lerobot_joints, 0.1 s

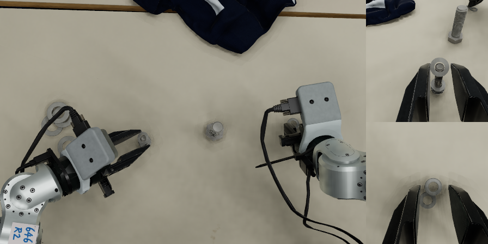R joints -44 -43 12 0 97 74 -51, 317 -173 21, 47 7 -88, 14 -99 -1, 26. L joints -24 39 -4 -16 -17 33 -53, 296 77 65, 41 -80 -44, -88 -47 2, 18. Camera 241 10 683, 13 0 -99, -3 -100 0
{"right_j1.pos": -43.8, "right_j2.pos": -43.4, "right_j3.pos": 12.3, "right_j4.pos": 0.3, "right_j5.pos": 97.1, "right_j6.pos": 73.8, "right_j7.pos": -50.9, "right_grip.pos": 32, "left_j1.pos": -24.4, "left_j2.pos": 38.7, "left_j3.pos": -4.3, "left_j4.pos": -16.5, "left_j5.pos": -17.4, "left_j6.pos": 33.5, "left_j7.pos": -52.8, "left_grip.pos": 22}

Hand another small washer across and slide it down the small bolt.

{"right_j1.pos": -43.8, "right_j2.pos": -43.4, "right_j3.pos": 12.3, "right_j4.pos": 0.3, "right_j5.pos": 97.1, "right_j6.pos": 73.8, "right_j7.pos": -50.9, "right_grip.pos": 31, "left_j1.pos": -33.0, "left_j2.pos": 43.0, "left_j3.pos": -9.9, "left_j4.pos": -22.5, "left_j5.pos": -16.4, "left_j6.pos": 52.0, "left_j7.pos": -51.4, "left_grip.pos": 0}
